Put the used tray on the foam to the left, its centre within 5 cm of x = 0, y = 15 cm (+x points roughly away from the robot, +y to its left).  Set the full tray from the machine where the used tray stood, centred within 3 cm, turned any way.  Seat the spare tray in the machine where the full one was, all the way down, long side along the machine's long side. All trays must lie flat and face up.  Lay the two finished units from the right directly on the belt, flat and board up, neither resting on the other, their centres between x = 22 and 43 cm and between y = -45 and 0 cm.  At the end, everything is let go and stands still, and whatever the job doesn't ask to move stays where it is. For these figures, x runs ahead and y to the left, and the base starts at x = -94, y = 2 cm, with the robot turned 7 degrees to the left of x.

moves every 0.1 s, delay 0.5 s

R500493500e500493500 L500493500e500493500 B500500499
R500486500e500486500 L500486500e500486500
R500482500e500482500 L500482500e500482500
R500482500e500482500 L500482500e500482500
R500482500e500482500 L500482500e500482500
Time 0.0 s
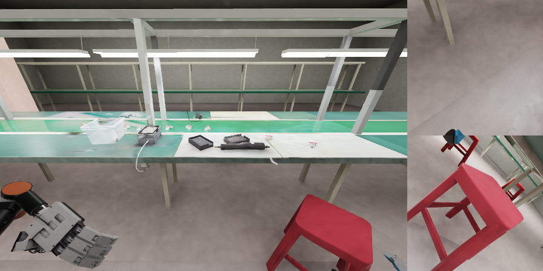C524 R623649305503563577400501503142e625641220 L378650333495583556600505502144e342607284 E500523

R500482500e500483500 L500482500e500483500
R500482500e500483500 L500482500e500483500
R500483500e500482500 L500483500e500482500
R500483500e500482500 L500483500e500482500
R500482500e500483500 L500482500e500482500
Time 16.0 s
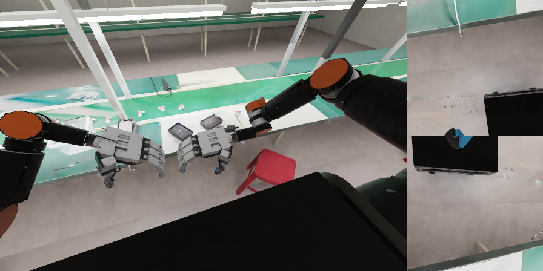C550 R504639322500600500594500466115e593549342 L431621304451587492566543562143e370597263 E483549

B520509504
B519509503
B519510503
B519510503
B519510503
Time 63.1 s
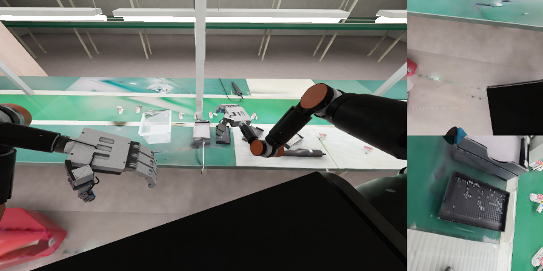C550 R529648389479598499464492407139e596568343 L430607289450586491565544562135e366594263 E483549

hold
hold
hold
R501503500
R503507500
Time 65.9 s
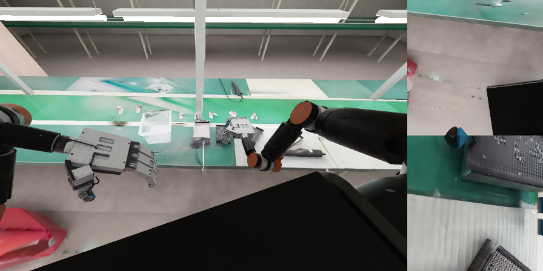C550 R541664386489599499449494414114e593581341 L430607289450586491565544562135e366594263 E483549

R500489501
R500495500
hold
hold
hold
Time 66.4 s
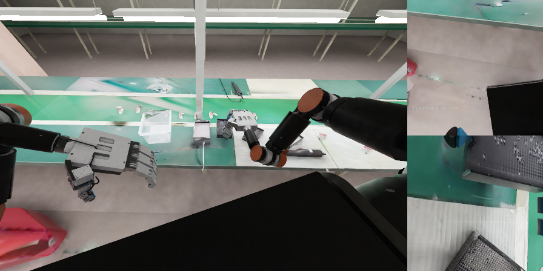C550 R541651386489599499449494414114e595571343 L430607289450586491565544562135e366594263 E483549

R493499501
R487499501499500499500
R477498501498499498500
R468496502498498498500
R465495501498498498500
R465496501498498497500
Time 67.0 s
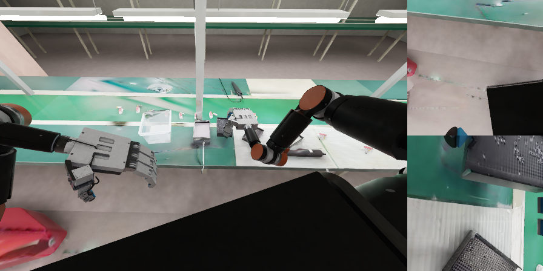C550 R540649386489599499449494414114e595569343 L430607289450586491565544562135e366594263 E483549

R465496502498498497500
R465496502498499498500
R471498501
R476500500499499500500
R482502500
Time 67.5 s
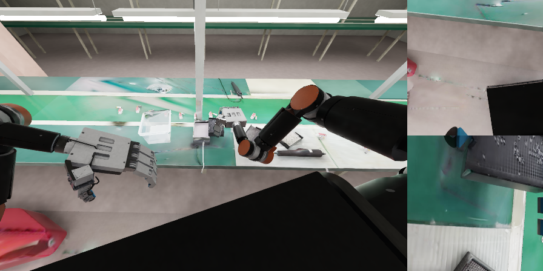C550 R526648387494600495450493413114e586568341 L430607289450586491565544562135e366594263 E483549

R487502500
R493504500
R497505500
R498504502
R499503504
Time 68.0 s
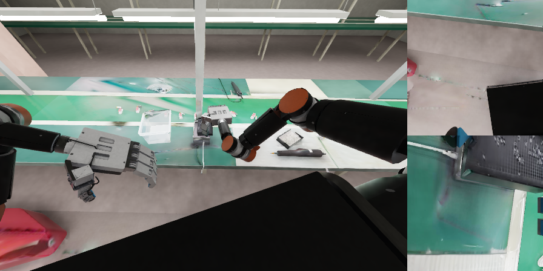C550 R511647388497600492452492413114e575569337 L430607289450586491565544562135e365594263 E483549

R500502505
R499501505
R499502503503500500500e500512498
R498504500505500500500e499516497
R498506498503501500500
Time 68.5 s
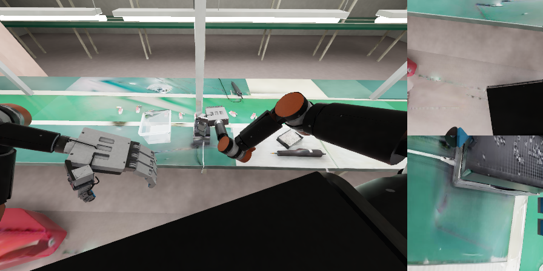C550 R508649389497600492452492413114e573571336 L430607289450586491565544562135e365594263 E483549

R496504498503500500500
R495502499
R496501500500500501500
R498503500500500504500
R500505499500500506500
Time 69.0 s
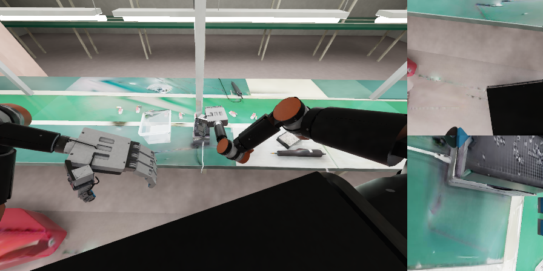C550 R507650390497600497452496412114e573575335 L430607289450586491565544562135e365594263 E483549

R502506499500500504500
R503505500500500503500
R503503500
R503502500
R502501499e505505501
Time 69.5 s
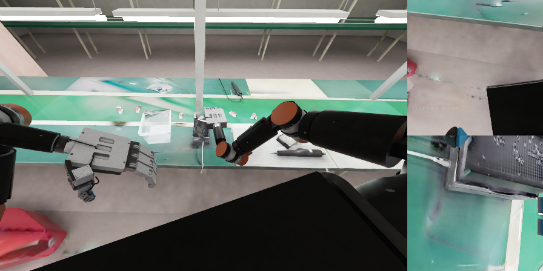C550 R505652390493600499452496412114e572578334 L430607289450586491565544562135e365594263 E483549

Re505505501
R501501500500500501527
R500500500500500501527
R500500500500500500511
hold
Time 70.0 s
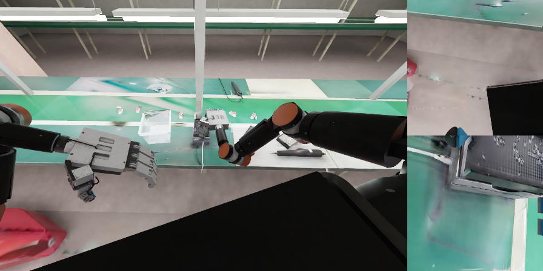C550 R507654389489599499452494412114e573580335 L430607289450586491565544562135e365594263 E483549

hold
hold
hold
hold
hold
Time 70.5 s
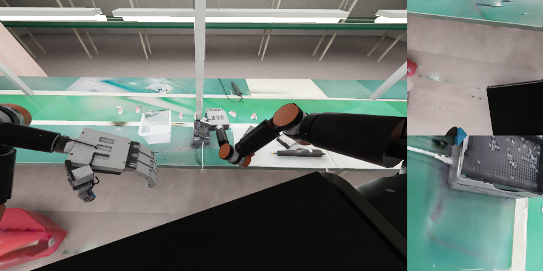C550 R507654389489599499452494412134e575581335 L430607289450586491565544562135e365594263 E483549

hold
R502497500
R503494500
R508488498
R514484497
R526484496500502500500
R535485494
R545491496500506499496
R553496499500510498500
R558501500500513498493
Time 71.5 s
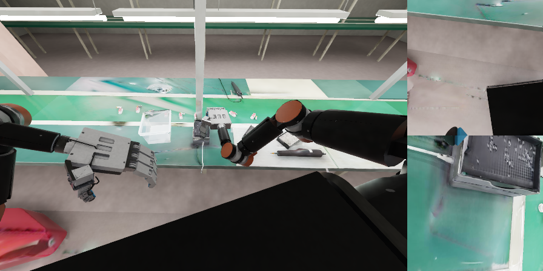C550 R509650388489599499453494412134e578578337 L430607289450586491565544562135e365594263 E483549

R561503503500515498500
R562505502500516498496
R563505502500516498495
R562505500500516498495
R562504497500516498495
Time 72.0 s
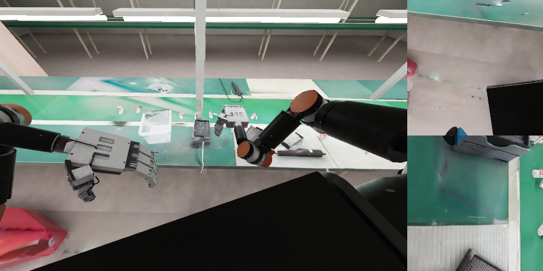C550 R533645387490600501442495419131e590573342 L430607289450586491565544562135e365594263 E483549

R561504494499515498495
R563505493499516498500
R562505493499516497493
R562504492499516497495
R561504490499516498495
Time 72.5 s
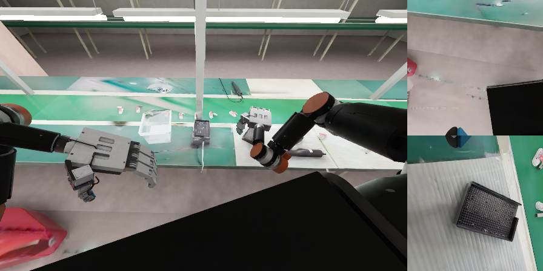C550 R563646388494600504422497438119e603576343 L430607289450586491565544562135e366594263 E483549

R561504488499516498495
R560504485499516498495e523493497
R559504483498516498500e521490497
R559502483499515498494
R560504482499516498495
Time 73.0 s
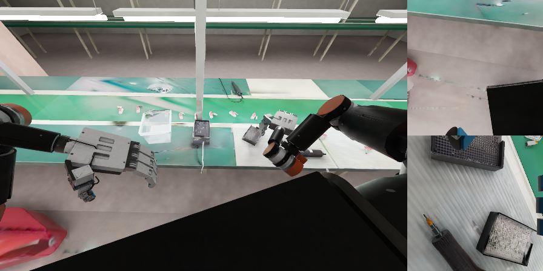C550 R601649383499600504406501467103e619578342 L430607289450586491565544562135e366594263 E483549

R559504480498516498496e521488494
R559503479499515499500e519485495
R558502477499515498493
R557502475498516498500
R556503474498515499496
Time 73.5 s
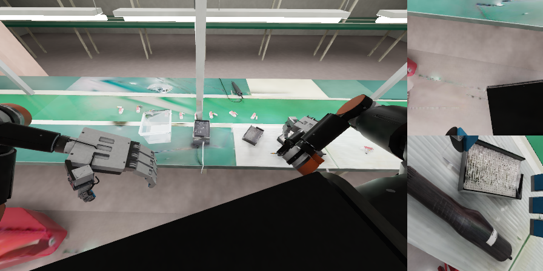C550 R634651375503600501400503497088e634575340 L430607289450586491565544562135e366594263 E483549

R556503473499515499500
R551502475499514499500e514489492
R547502477498513499500e511489493
R533500485499509499495
R521500490500505499495
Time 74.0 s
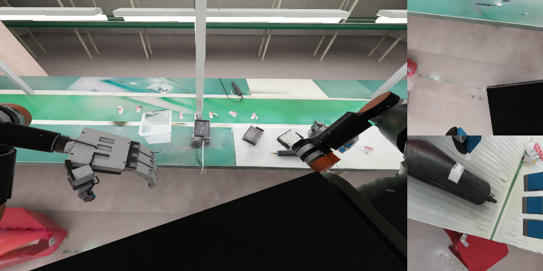C550 R665653362506600497404506526075e646570335 L430607289450586491565544562135e366594263 E483549

R509501495
hold
hold
hold
B504498500
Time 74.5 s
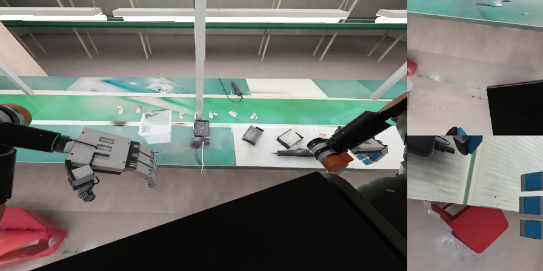C550 R688654351506600493412508547067e653566331 L430607289450586491565544562135e366594263 E483549

B508496500
B513494500
B517492500
B518491500
B519491500
B519490500
B519490500
B519490500
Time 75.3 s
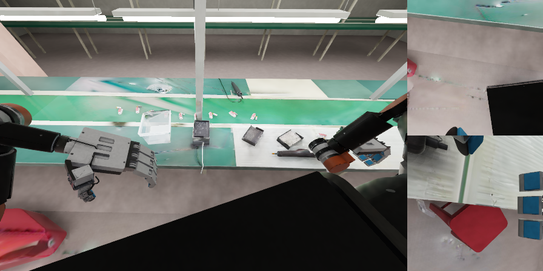C550 R690654350506600493413509548065e654566330 L430607289450586491565544562135e366594263 E483549

B519490500
B519490500
B519490499
B519490499
B519490500
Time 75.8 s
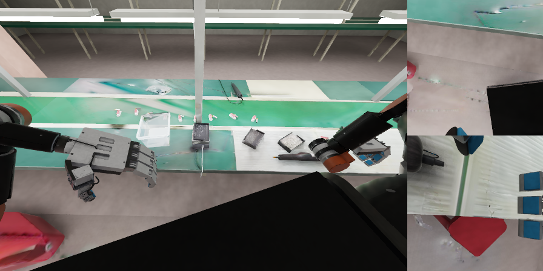C550 R690654350506600493413509548065e654566330 L430607289450586491565544562135e366594263 E483549

B519491500
B518491500
B518491500
B518490500
B519490500
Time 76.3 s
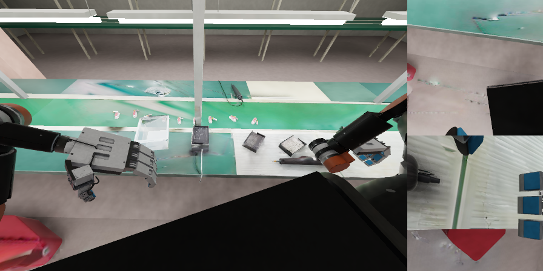C550 R690654350506600493413509548065e654566330 L430607289450586491565544562135e366594263 E483549

B519490499
B519490500
B519490500
B519490500
B519490500
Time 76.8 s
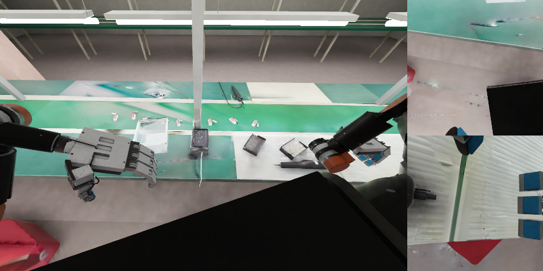C550 R690654350506600493413509548065e654566330 L430607289450586491565544562135e366594263 E483549

B519490500
B519490500
B519490500
B519490499
B518491499
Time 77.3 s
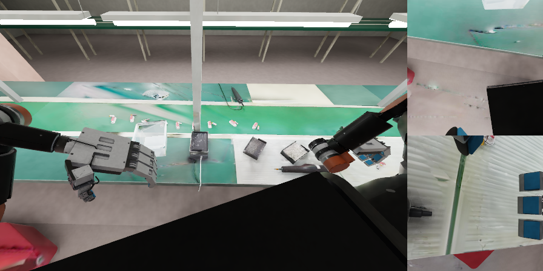C550 R690654350506600493413509548065e654566330 L430607289450586491565544562135e366594263 E483549

B518491499
B518491500
B519490500
B519490500
B519490500
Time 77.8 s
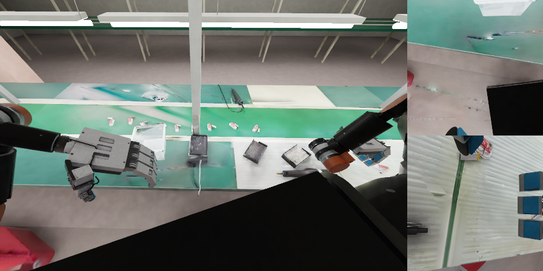C550 R690654350506600493413509548065e654566330 L430607289450586491565544562135e366594263 E483549

B519490500
B519490500
B519490500
B519490500
B519490500
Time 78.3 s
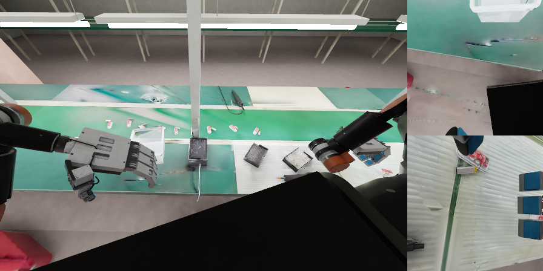C550 R690654350506600493413509548065e654566330 L430607289450586491565544562135e366594263 E483549

B519490500
B518490500
B514492500
B509495500
B505497500
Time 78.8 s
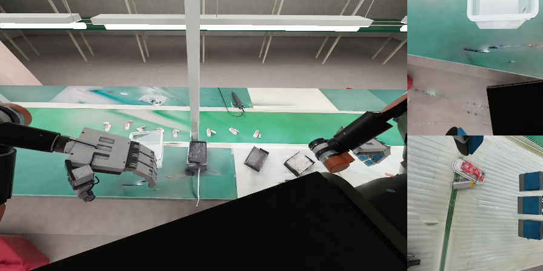C550 R690654350506600493413509548065e654566330 L430607289450586491565544562135e366594263 E483549

hold
hold
hold
R500503498
R499506496
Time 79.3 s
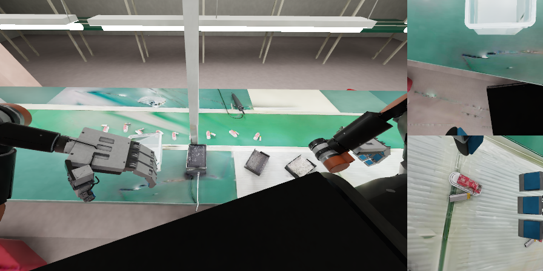C550 R690654350506600493413509548065e654566330 L430607289450586491565544562135e366594263 E483549

R498512493500499500500
R498518490
R498521489499498500500
R498521490
R499518493
R499516495
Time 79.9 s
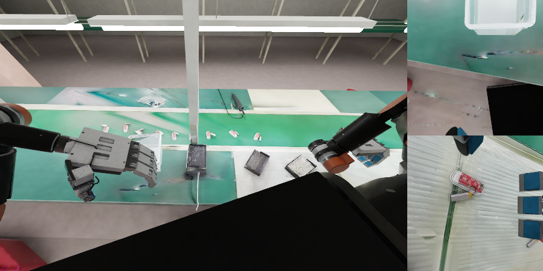C550 R690657349506600493412509547065e653567331 L430607289450586491565544562135e366594263 E483549

R499511497
R499507498
R500503499500500500460
R500500500500500500460
hold
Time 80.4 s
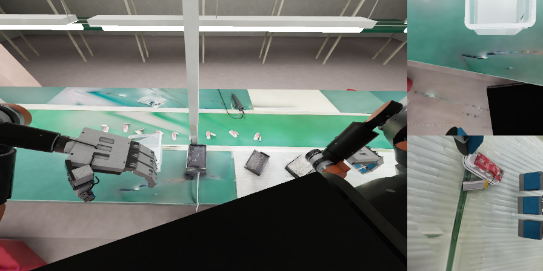C550 R689667344506600493411509546065e651575331 L430607289450586491565544562135e366594263 E483549

R500500500500500500494
R500500500500500500495
hold
hold
hold
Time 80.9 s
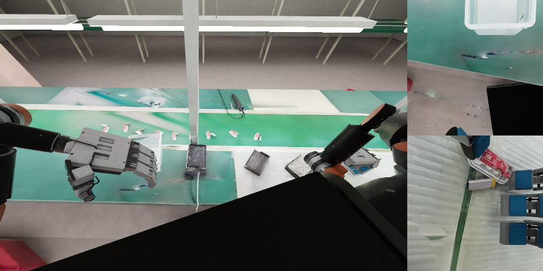C550 R689669343506600493411509546028e649578331 L430607289450586491565544562135e366594263 E483549

hold
R500497500
R500494500
R500489500
R500485500
R500487500
R500491501
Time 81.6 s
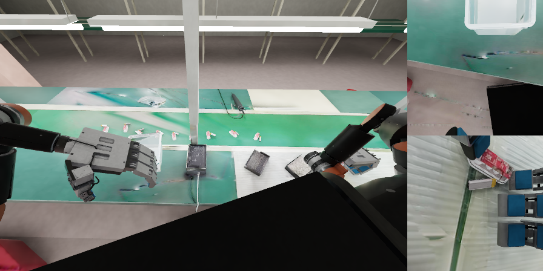C550 R689669343506600493411509546023e650578331 L430607289450586491565544562135e366594263 E483549

R500496501
hold
hold
hold
R502500507500497500500
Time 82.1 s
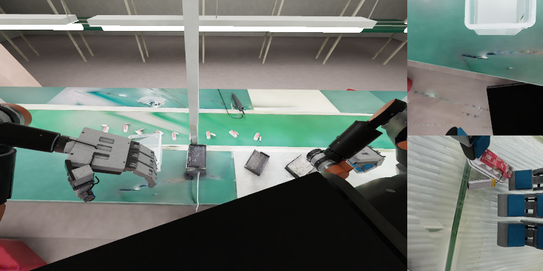C550 R688663343506600493411509546023e652573331 L430607289450586491565544562135e366594263 E483549

R503500514500494500500
R507500529500489500500
R510501542500485500500
R511500550501482499500
R512500556501480499500
R513500557501479500500
R513500555500480500500
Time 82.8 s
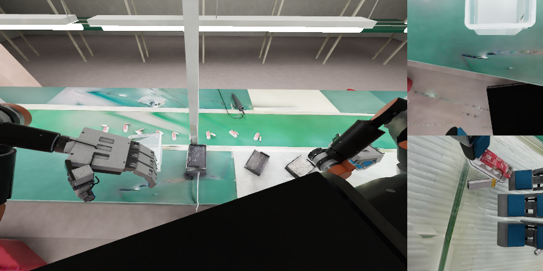C550 R689663349506600493408509539023e652572331 L430607289450586491565544562135e366594263 E483549

R514500553500481499500
R512502552501481500500
R510506539500486499500
R507510527500490499500
R503511514500495500500
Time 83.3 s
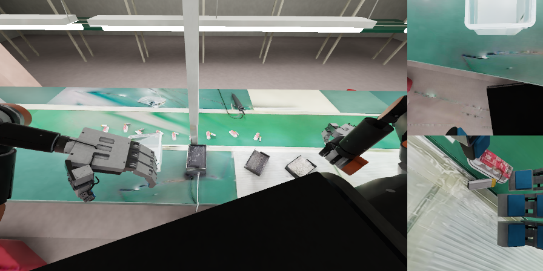C550 R695664378508600497400508503023e654570330 L430607289450586491565544562135e366594263 E483549

R502511503
R500508501
R499505500
R500502500500499500540
R500501500500499500540
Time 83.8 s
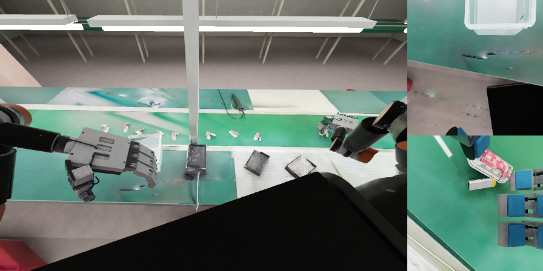C550 R700667399509600500403508477023e653574329 L430607289450586491565544562135e366594263 E483549

R500500499500500500519
R500500500500500500505
hold
hold
hold
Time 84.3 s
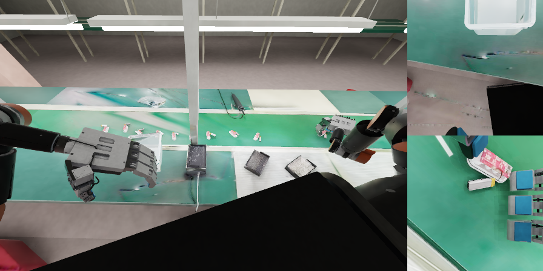C550 R700670400509600499403509476048e652578330 L430607289450586491565544562135e366594263 E483549

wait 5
R500495500
R500490499
R504484493500502500500
R508480488500504500500
R517484474501508500500
R524488460501511500500
